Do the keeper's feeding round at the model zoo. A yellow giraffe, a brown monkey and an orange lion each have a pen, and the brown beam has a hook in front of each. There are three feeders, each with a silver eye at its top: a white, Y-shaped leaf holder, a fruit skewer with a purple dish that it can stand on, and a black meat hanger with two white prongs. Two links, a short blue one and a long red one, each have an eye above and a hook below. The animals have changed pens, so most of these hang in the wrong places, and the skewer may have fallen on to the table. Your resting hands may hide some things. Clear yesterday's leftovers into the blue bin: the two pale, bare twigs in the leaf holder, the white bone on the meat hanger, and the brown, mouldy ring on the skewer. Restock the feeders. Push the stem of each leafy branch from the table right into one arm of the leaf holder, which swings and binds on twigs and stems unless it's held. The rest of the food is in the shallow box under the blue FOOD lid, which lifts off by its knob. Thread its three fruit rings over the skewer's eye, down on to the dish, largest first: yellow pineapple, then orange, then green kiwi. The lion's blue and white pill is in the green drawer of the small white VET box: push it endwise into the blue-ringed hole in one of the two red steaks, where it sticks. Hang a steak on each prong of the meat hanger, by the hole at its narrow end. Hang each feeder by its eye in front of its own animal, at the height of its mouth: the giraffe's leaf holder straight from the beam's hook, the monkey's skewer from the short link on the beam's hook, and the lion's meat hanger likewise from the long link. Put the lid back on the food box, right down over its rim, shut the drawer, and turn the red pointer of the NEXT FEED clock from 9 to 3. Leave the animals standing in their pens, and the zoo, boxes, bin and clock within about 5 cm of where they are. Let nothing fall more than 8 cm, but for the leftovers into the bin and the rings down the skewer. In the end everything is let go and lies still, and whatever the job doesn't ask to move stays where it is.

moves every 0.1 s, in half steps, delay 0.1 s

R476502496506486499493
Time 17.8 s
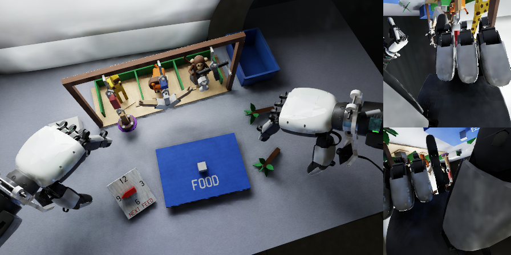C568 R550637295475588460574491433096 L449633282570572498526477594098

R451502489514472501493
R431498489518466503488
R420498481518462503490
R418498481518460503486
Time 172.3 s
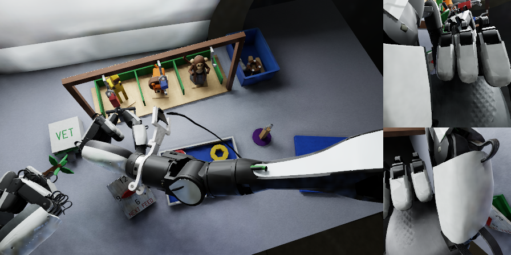C568 R459634312488551585599500514009 L421619276465557574591505540012

R499514506
R501514504
R502512502
R502510500
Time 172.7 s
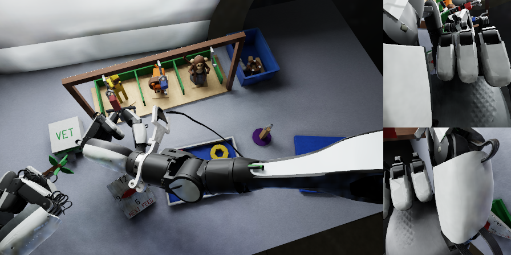C568 R459636314488551585599500514009 L421619276465557574591505540012

R500510500
R500508498
R500508498
R502510498
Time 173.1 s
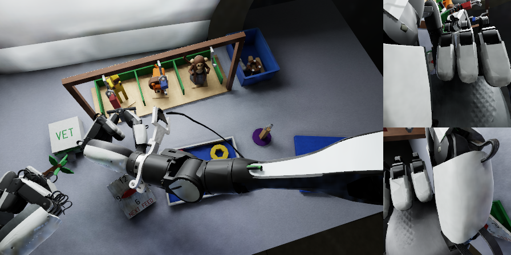C568 R459637313488551585599499515009 L421619276465557574591505540012

R502510500
R502510500
R502510500
R502512498
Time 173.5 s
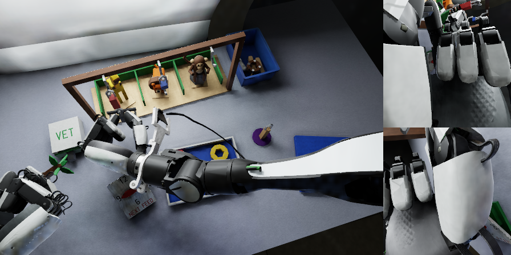C568 R458638314487551585599500515008 L421619276465557574591505540012

R502512498
R502512498
R502510498
R505510497
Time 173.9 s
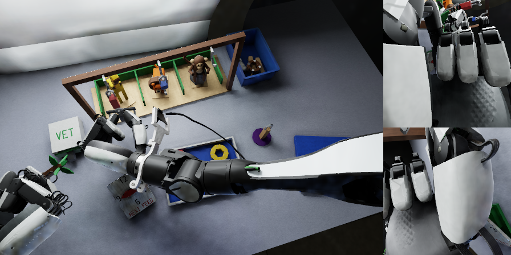C568 R458638314487550586599500515008 L421619276465557574591505540012

R505510497
R505510497
R505510497
R505510497
R503508496
R503508496
R503508496
R500500500500500500495
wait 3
R500500500500500500527
R500500500500500500527
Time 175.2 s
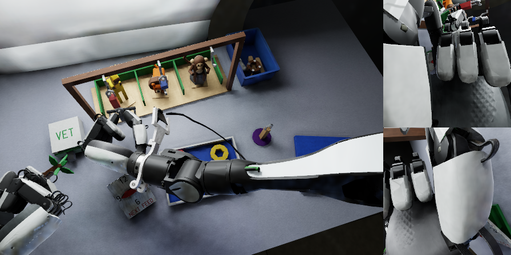C568 R458638314487549586599500514009 L421619276465557574591505540012

R500500500500500500520
R495486505504500503513
R495486505504500503509
R495486503504500503506
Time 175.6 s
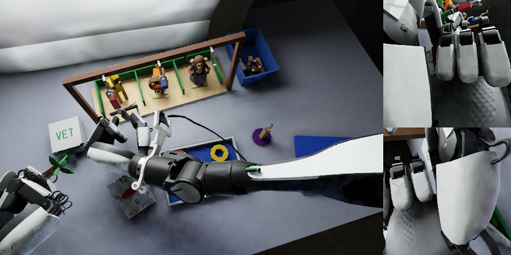C568 R459640313488551585599499514024 L421619276465557574591505540012

R497492504502500500505
R497492504502500500505
R498494502502500500505
hold
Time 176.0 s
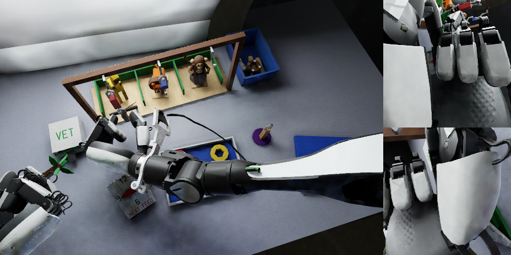C568 R459639314488550586599499515026 L421619276465557574591505540012

hold
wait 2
R504500478
R510498457
R509484439496498499500
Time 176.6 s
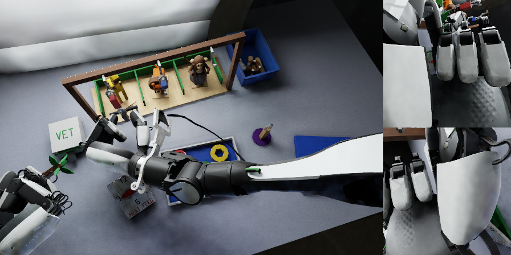C568 R460638312489548587599499513026 L421619276465557574591505540012

R511476431495496495500
R525444462492490488500
R542416502491486482500
R556406539496486487500
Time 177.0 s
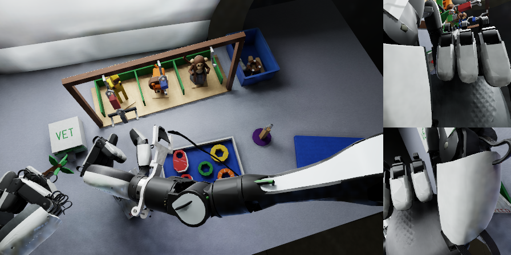C568 R462633301488553584598491520026 L421619276465557574591505540012

R561418554495490495500
R566438547500490500500
R571452536499492508500
R564462528501494504500
